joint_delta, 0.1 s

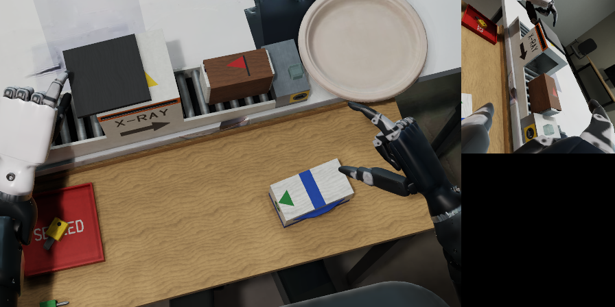R joints -9 -21 0 -13 -19 -8 6, 428 -140 165, 44 87 -22, 66 -14 74, 90, tips -22 59 177, -19 165 182, -23 86 125, -40 84 125, -57 84 117. L joints -42 34 -31 43 53 -18 51, 589 237 145, 72 -59 -37, 29 -22 93, 41, tips 21 91 170, 22 154 175, 26 105 118, 46 107 114, 62 108 107. Camera 123 74 1121, 31 -5 -95, -17 -99 0

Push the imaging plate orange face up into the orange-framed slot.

L505501500481499510487496t500500500i500500500
